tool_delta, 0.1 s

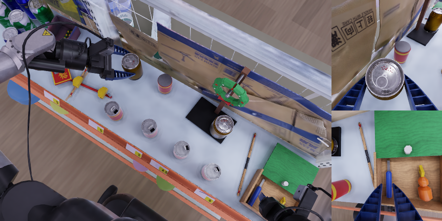R 301 775 -43, 0 90 43, 79 26 -55, 20. L -121 742 389, 86 50 8, 9 0 -100, 65. Camera 843, 0 96 29, 100 0 0

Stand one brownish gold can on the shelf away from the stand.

R500500500500500500499 L470490493506496495490
